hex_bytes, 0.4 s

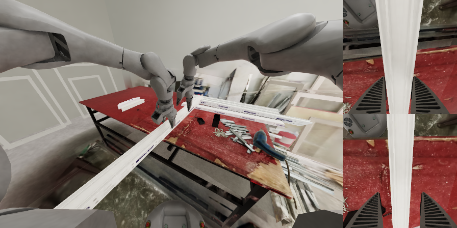R 89 323 672, -5 95 32, -82 -22 53, 90. L -23 372 520, 3 90 44, -83 -23 52, 61. Base. Camera 595, 0 49 87, 100 0 0

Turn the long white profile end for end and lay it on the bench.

7E48258177E67F68063C2800800800800800800CE3800800800
